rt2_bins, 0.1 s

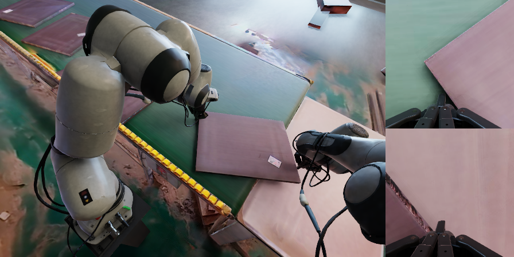R 657 -281 17, 7 -1 -100, -11 -99 0, 0. L 566 296 19, 8 0 -100, -6 -100 0, 0. Camera -3 1 788, 52 28 -81, 59 -80 10

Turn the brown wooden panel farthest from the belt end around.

0 117 131 128 128 128 130 255 137 130 128 128 128 130 255
